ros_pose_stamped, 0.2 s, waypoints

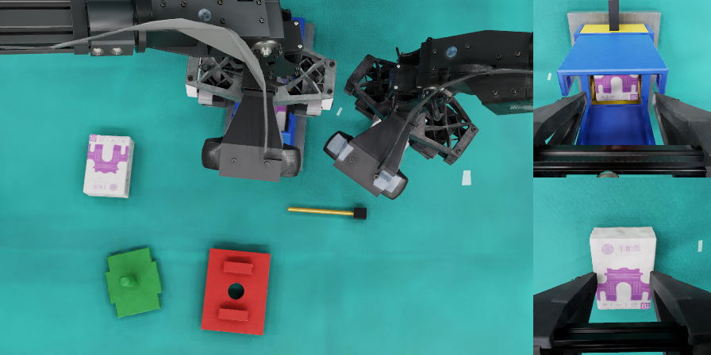R 58 -161 29, 1 0 -100, 60 80 0, 43. L 68 9 104, 0 3 -100, 10 99 3, 59. Camera -160 -6 800, 19 1 -98, 0 -100 -1
right_pose: {position: {x: 0.0583, y: -0.1612, z: 0.0290}, orientation: {x: 0.316, y: 0.949, z: -0.001, w: 0.005}}
right_gripper: {position: 0.0429}
left_pose: {position: {x: 0.0681, y: 0.0086, z: 0.1038}, orientation: {x: -0.049, y: -0.999, z: -0.015, w: 0.002}}
left_gripper: {position: 0.0591}

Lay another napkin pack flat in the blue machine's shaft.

right_pose: {position: {x: 0.0583, y: -0.1599, z: 0.0380}, orientation: {x: 0.316, y: 0.949, z: 0.001, w: 0.004}}
right_gripper: {position: 0.0299}
left_pose: {position: {x: 0.0646, y: 0.0184, z: 0.1623}, orientation: {x: -0.046, y: -0.999, z: 0.001, w: 0.000}}
left_gripper: {position: 0.0692}
